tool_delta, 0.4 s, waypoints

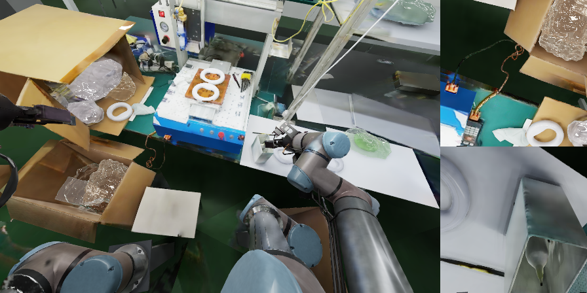R 303 595 383, -18 82 55, -96 -3 -27, 87. L -396 336 245, -5 87 49, -99 2 -12, 88. Camera 760, 7 87 50, 100 -8 0

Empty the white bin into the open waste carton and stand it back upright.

R529534488515503518501
